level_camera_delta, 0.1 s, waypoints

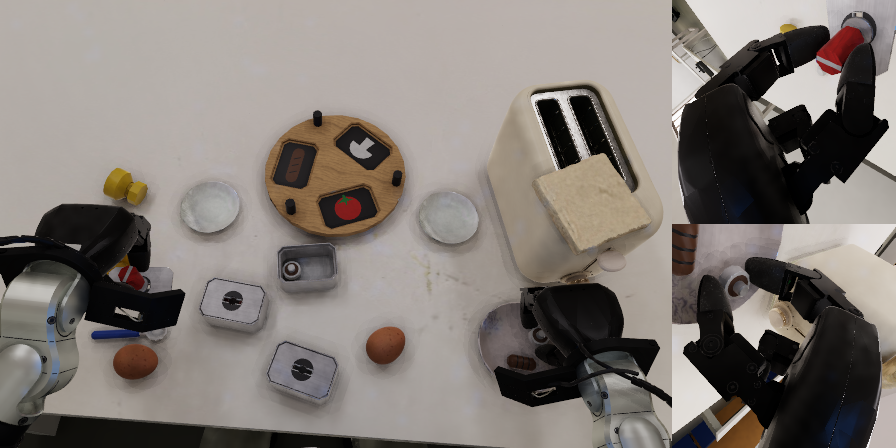R 256 650 171, 6 100 4, -28 -2 96, 23, tips 5 71 130, 3 101 126, -40 44 61. L -232 552 212, 0 100 -7, -23 -7 -97, 18, tips -2 -75 129, -2 -98 132, -41 -42 56. Camera 677, 0 89 45, 100 0 0

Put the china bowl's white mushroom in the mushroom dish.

R499479499502501501490t500500500i500500500 L500500500500500500482t500500500i500499500
